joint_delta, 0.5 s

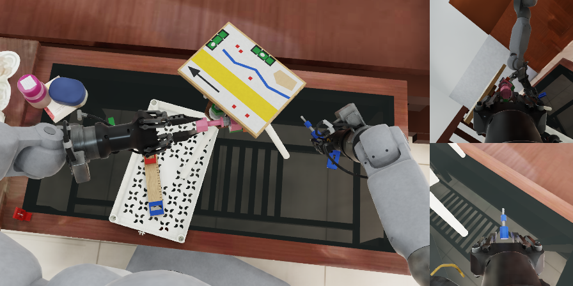R joints -16 66 -44 51 27 -29 -30, 569 -86 13, 23 36 -91, 86 -51 2, 35. L joints 37 -12 51 -106 13 -31 -34, 375 156 314, 60 -80 -9, -54 -31 -78, 26. Camera 120 -5 1193, 26 12 -96, 43 -90 0

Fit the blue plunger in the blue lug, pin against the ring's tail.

R505479502542503480502465 L500500500500500500500474
